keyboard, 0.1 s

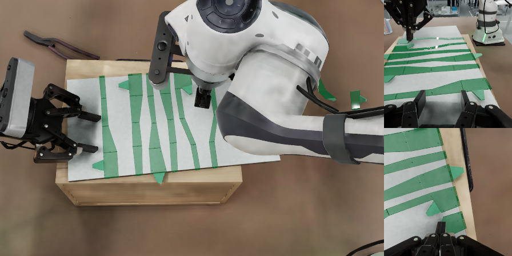R 89 680 377, 4 97 26, 13 -26 96, 2. L -116 688 266, 86 50 0, 0 0 -100, 57. Camera 917, 9 92 38, 100 -10 0

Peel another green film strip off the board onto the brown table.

R> d1 r11 x2 L> x1
